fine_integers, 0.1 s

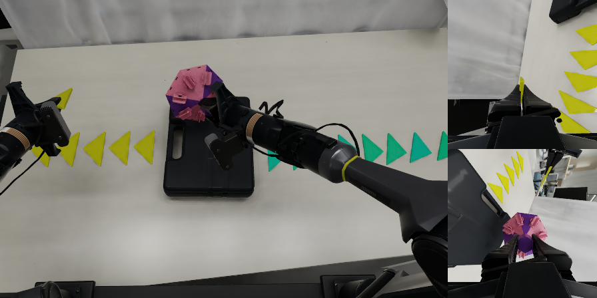R 362 0 204, 61 64 -47, 28 39 88, 26. L 397 327 171, 89 -19 -42, -45 -18 -87, 4. Camera -4 2 762, 44 -5 -90, -3 -100 4
36220,-3,20360,8145,22463,13126,2599,39738,32720,17136,-16478,15470,-12357,398

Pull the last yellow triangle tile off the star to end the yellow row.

36110,-547,19613,15735,21208,11060,0,39850,39571,12959,-16415,16409,-10904,0
